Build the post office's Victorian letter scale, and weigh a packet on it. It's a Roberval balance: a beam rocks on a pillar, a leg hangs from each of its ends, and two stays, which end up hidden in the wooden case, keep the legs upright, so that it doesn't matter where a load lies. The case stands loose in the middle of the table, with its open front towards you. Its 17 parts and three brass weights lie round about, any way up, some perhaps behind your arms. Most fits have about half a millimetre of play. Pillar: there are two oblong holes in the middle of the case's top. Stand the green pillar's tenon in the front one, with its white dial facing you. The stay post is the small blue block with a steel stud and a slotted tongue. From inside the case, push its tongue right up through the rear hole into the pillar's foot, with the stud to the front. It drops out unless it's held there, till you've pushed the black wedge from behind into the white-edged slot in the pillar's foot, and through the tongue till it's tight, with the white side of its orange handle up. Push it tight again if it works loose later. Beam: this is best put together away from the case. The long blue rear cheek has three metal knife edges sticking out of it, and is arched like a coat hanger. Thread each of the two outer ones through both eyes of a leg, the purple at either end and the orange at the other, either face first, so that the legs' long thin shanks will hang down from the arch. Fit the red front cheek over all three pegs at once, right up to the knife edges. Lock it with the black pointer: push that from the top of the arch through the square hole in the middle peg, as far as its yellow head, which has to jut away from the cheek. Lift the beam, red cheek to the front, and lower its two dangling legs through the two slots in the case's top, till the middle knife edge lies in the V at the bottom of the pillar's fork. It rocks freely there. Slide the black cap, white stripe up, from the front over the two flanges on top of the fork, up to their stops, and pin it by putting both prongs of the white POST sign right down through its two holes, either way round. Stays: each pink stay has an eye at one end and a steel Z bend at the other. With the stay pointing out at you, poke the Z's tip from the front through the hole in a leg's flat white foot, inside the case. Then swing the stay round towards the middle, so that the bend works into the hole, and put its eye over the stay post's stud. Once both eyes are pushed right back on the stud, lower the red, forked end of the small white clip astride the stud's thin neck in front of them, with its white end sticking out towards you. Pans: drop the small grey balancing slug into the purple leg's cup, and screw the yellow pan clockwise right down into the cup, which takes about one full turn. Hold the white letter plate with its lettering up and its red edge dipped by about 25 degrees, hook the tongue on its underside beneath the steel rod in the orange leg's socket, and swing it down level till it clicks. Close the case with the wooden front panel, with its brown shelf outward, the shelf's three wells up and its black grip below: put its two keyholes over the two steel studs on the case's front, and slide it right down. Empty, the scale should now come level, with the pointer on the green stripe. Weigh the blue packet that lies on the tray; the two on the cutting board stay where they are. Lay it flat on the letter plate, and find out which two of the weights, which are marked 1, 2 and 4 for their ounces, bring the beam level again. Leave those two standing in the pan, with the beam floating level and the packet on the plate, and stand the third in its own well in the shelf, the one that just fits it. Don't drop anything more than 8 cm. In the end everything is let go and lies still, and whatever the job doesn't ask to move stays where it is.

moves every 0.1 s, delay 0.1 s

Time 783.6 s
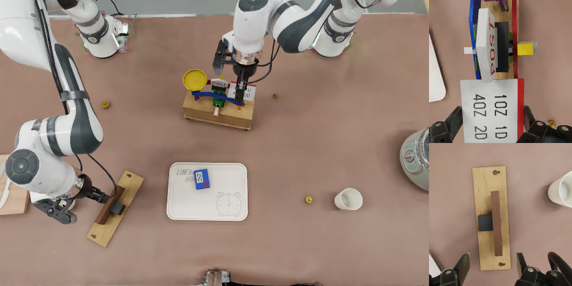C569 R402716291500600500410500544060e383624407 L522708377498599486521514597074e612595450

L502495500
L502495499
L501495499
L501495499
L501495499
L501495499
L501495499
L501495499
L501495499
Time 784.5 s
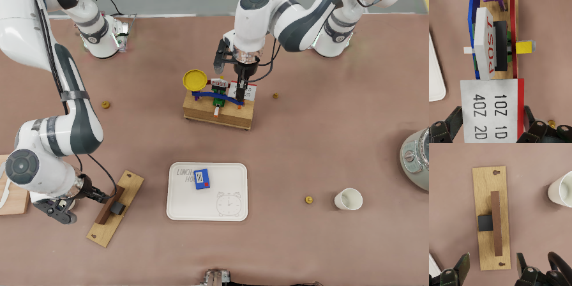C569 R402716291500600500410500544060e383624407 L522707377498599486521514597074e612594451

L501496499
L501497499
L500498499
hold
